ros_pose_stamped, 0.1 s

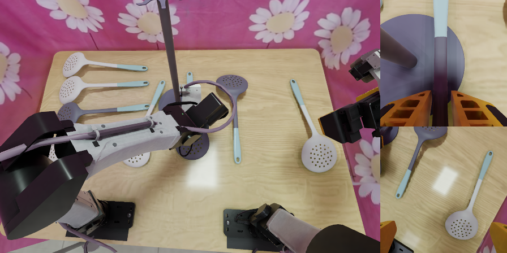R 244 -336 257, 39 25 -89, 51 -86 -2, 94. L 319 -19 39, 60 5 -79, 8 -100 -1, 18. Camera 64 -47 614, 34 5 -94, 6 -100 -3
right_pose: {position: {x: 0.2437, y: -0.3365, z: 0.2568}, orientation: {x: -0.938, y: -0.254, z: -0.226, w: 0.070}}
right_gripper: {position: 0.0940}
left_pose: {position: {x: 0.3190, y: -0.0188, z: 0.0390}, orientation: {x: -0.947, y: -0.036, z: -0.320, w: 0.017}}
left_gripper: {position: 0.0181}

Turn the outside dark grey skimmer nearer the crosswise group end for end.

right_pose: {position: {x: 0.2440, y: -0.3364, z: 0.2567}, orientation: {x: -0.938, y: -0.254, z: -0.226, w: 0.071}}
left_pose: {position: {x: 0.3020, y: -0.0257, z: 0.0721}, orientation: {x: -0.947, y: -0.030, z: -0.318, w: 0.014}}
left_gripper: {position: 0.0128}
